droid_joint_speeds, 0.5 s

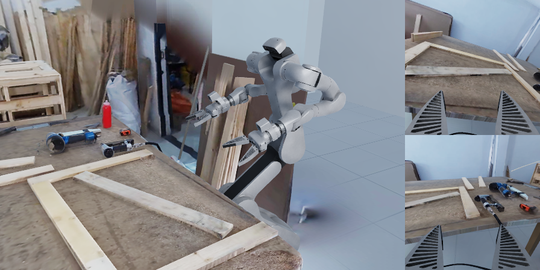R joints -144 4 7 -166 5 -23 7, 214 -254 165, 93 1 -37, 0 -100 -2, 119. L joints 140 -17 -10 -167 -17 31 -11, 218 263 169, 93 0 -36, 12 -94 30, 119. Base. Camera 914 1613 813, -36 -87 -34, -92 38 0

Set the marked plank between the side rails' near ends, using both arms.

[0.00, 0.00, 0.00, 0.00, 0.00, 0.00, 0.00, 0.01, 0.00, 0.00, 0.00, 0.00, 0.00, 0.00, 0.00, 0.01, 0.045, 0.019, 0.048]
